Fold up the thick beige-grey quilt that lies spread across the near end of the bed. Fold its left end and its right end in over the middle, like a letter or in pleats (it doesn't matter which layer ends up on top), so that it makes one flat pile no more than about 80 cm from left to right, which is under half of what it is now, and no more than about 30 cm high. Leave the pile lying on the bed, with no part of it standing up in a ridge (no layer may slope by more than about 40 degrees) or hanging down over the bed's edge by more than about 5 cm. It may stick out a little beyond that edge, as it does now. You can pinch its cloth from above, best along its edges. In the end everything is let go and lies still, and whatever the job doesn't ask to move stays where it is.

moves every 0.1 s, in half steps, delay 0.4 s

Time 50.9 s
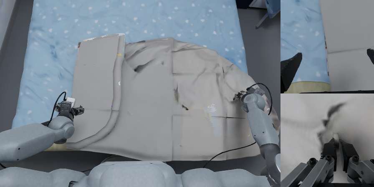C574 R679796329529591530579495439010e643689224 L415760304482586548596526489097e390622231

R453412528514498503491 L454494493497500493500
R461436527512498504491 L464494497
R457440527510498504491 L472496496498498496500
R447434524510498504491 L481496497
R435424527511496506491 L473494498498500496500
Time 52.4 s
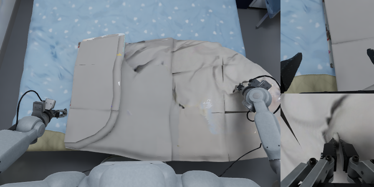C574 R657758331526589538577504437010e644679211 L399759299494590542598512487097e391618213

R384484513507492521491
R367480514507492523491
R386494513504490520491
R381500510504488520491
R371500508505490522491
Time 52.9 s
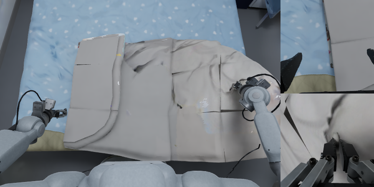C574 R647750331523588541575511435010e644678210 L399758300494590542598512487097e391618213

R353496507504490526491
R372506505501488523491
R369516502500486522491
R357520501500488522491
R500500500500500500491
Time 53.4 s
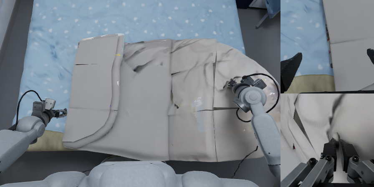C574 R634743332517587546572521434010e644678209 L399758300494590542598512487097e391618213

R500500500500500500491
R495502498
R471496503502498506491
R476498504502496504491
R477498503502496504491
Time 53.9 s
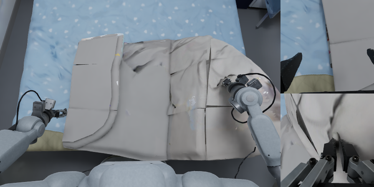C574 R627740333514587548570526434011e644678209 L399758300494590542598512487097e391618213

R477496503502496504491
R480496504500496506491
R480496504500496506491
R482498503
R482498503
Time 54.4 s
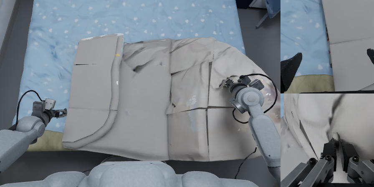C574 R628739332515587548569525432011e643678208 L399758300494590542598512487097e391618213

R482498503
R484498502
R484496504
R483498505
R481498506
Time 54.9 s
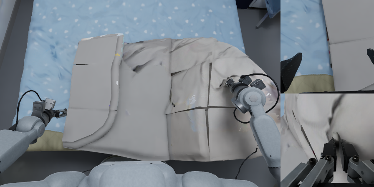C574 R629738332514587548569526433011e643678208 L399758300494590542598512487097e391618213

R480500504
R478500505
R478500505
R478500505
R478500505
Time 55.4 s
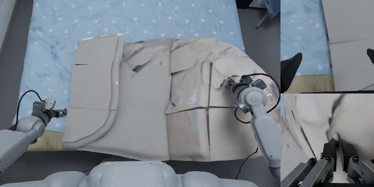C574 R629738332514587548569526433011e643678208 L399758300494590542598512487097e391618213

R467490505503496503491
R459482506504494505491
R440468507507490506491
R428458508507488506491
R414456507507486506491
R411460511509486505491
R418464510509488505491
R419462514510490504491
R424456516512492502491
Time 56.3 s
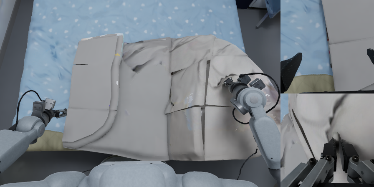C574 R622732332511586550572528436010e643678208 L399758300494590542598512487097e391618213

R433456515512492502491
R440448518514494503491
R435454516513496501491
R434462512512494502491
R436468512510494502491
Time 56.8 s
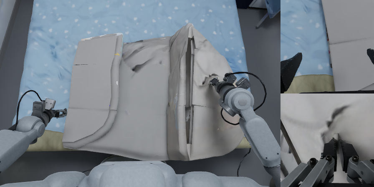C574 R602729331503585552577531444010e644681214 L399758300494590542598512487097e391618213

R446472511510498502491
R449476513510498502491
R462476512509498501492
R470476510509498501492
R476478510507498501492
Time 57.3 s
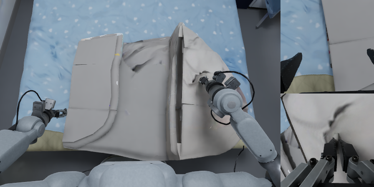C574 R587725333500583556579534449010e643684221 L399758300494590542598512487097e391618213

R480480508507500501492e496514517
R482480509507500501492e496514517
R484480509507500501491
R487482510507502501492
R486482508507502501492
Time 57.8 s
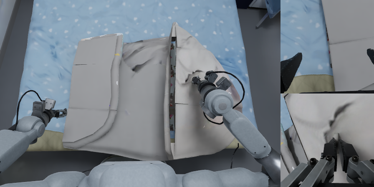C574 R579725333499582557580535451010e642686227 L399758300494590542598512487097e391618213

R487482510505500502492
R490482508
R495482509
R499480509507502501492
R499480509507502501492
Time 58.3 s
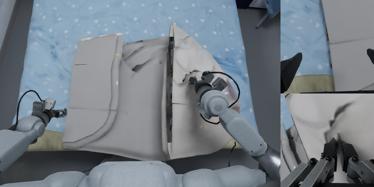C574 R575725333499582558580536452010e642689230 L399758300494590542598512487097e391618213

R499480509505502502492
R499480509
R499482509
R501486508
R502492506
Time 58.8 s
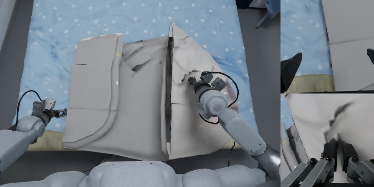C574 R575725333498582558580536452010e641689231 L399758300494590542598512487097e391618213

R502494504
R501496502
hold
hold
hold
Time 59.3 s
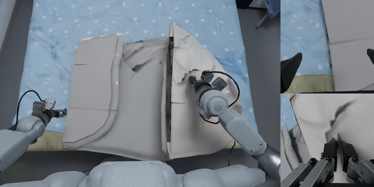C574 R574723334498581559580537452010e641689231 L399758300494590542598512487097e391618213

hold
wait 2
R490506502500502504492
R479510502499506507492
R460526503496508512492
R449542502496510517491
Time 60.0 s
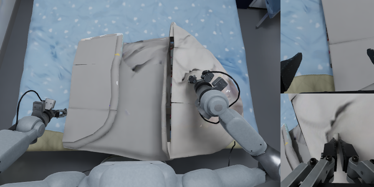C574 R574723334498580559579537452010e641689231 L399758300494590542598512487097e391618213

R442552500494510518491
R441554498491508515491
R444550500492506512491
R447552498493504509491
R445554499492502508491
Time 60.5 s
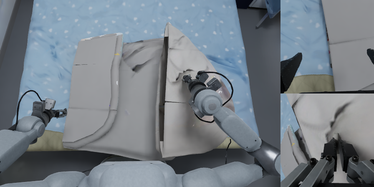C574 R566727335494580559571545446010e639692237 L399758300494590542598512487097e391618213

R445552499492500508491
R445552497492500506491
R442554496493500503491
R446552494492498501491
R448556494491498499491e475508539
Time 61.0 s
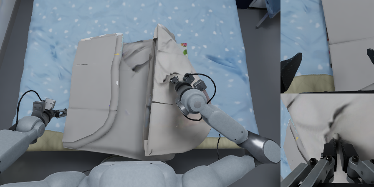C574 R552737336488582556564549441010e635699247 L399758300494590542598512487097e391618213

R445560492490496502491e475506539
R448556494492496501491
R449556493494496500491
R448564489492496501491
R452566488492496501491
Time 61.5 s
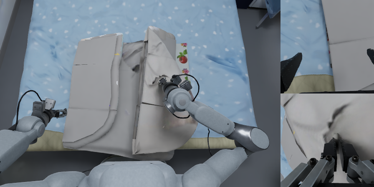C574 R539749336486584552563548439010e628705257 L399758300494590542598512487097e391618213

R453568487492496501491e475514523
R453570487492494501491e477512523
R459568485491494499491
R459570485493496499491
R459574485493496499491
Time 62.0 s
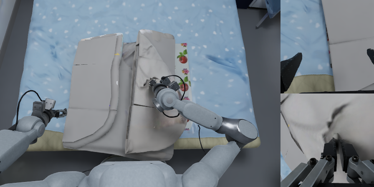C574 R527761337483586549563547438010e621710264 L399758300494590542598512487097e391618213

R465578482490496498491
R472584479489496494491
R476588478488496492491
R483588475487498490491
R498568475487500490491
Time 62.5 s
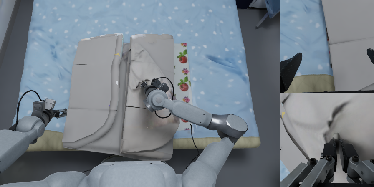C574 R516774338481586547565547440010e614715269 L399758300494590542598512487097e391618213

R507564475487500490491
R510564476486500488491
R510564476486500488491
R510558476487500490491
R510554476489500489491
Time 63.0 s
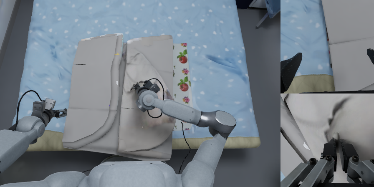C574 R508785338482588544568544441010e606720273 L399758300494590542598512487097e391618213

R511556474490498491491
R510554472488498492491
R509554470488500492491
R509556468488500492491
R507556469488498492491
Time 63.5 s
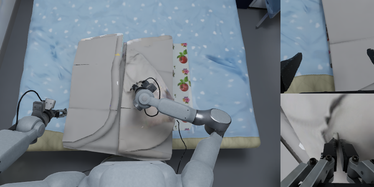C574 R506790339485590542570539440010e602722275 L399758300494590542598512487097e391618213

R509554468489498494491e493498505
R510550468489498494491e497498503
R512548467489500494491
R514546466489500494491
R514544466489500494491
